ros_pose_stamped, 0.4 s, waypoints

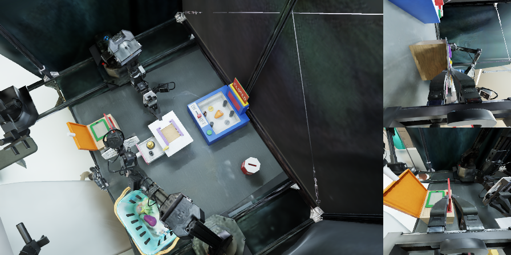R -155 134 163, 0 97 -24, 100 0 -1, 5. L 43 97 95, 7 -100 0, 0 0 100, 4. Camera -33 -301 1193, 15 26 -95, 86 -50 0
right_pose: {position: {x: -0.1545, y: 0.1337, z: 0.1628}, orientation: {x: -0.559, y: -0.554, z: -0.434, w: 0.438}}
right_gripper: {position: 0.0049}
left_pose: {position: {x: 0.0434, y: 0.0974, z: 0.0946}, orientation: {x: 0.707, y: 0.027, z: 0.026, w: 0.707}}
left_gripper: {position: 0.0039}

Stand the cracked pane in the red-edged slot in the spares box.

right_pose: {position: {x: -0.1566, y: 0.1338, z: 0.1558}, orientation: {x: -0.556, y: -0.556, z: -0.438, w: 0.436}}
right_gripper: {position: 0.0000}
left_pose: {position: {x: 0.0436, y: 0.0974, z: 0.0948}, orientation: {x: 0.706, y: 0.027, z: 0.027, w: 0.707}}
left_gripper: {position: 0.0000}
